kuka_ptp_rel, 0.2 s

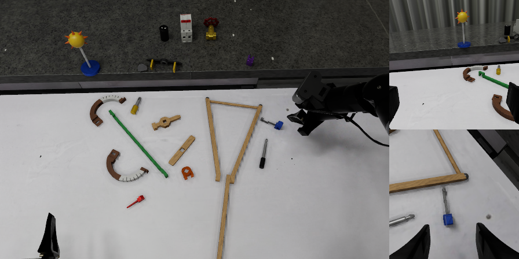R joints -10 111 -84 34 51 -81, 456 -309 119, 44 36 -83, 77 -62 14, 39. L joints 1 1 3 -3 7 7, 188 300 189, 100 2 -7, 1 -100 -10, 100. Camera 91 -23 710, 48 -2 -88, -5 -100 0

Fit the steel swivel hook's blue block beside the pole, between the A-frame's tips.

R: PTP_REL {A1 -0.76, A2 2.62, A3 -2.37, A4 -1.25, A5 2.28, A6 -1.20}
R: GRIP(40.0)
